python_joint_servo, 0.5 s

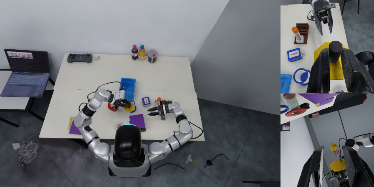R joints -84 -79 99 14 -89 6 -80, 266 -115 193, -9 96 -27, -95 0 31, 27. L joints -96 59 -39 2 -58 56 -71, 265 12 313, -8 -84 -54, -100 8 3, 15. Camera -102 -35 1129, 48 -2 -88, 0 -100 2
right.servo_j([-1.471, -1.387, 1.722, 0.245, -1.548, 0.099, -1.397])
right.gripper.move(0.027)
left.servo_j([-1.667, 1.030, -0.689, 0.033, -1.014, 0.971, -1.241])
left.gripper.move(0.015)

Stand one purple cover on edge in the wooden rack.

right.servo_j([-1.337, -1.523, 1.795, 0.095, -1.348, -0.022, -1.296])
right.gripper.move(0.028)
left.gripper.move(0.000)
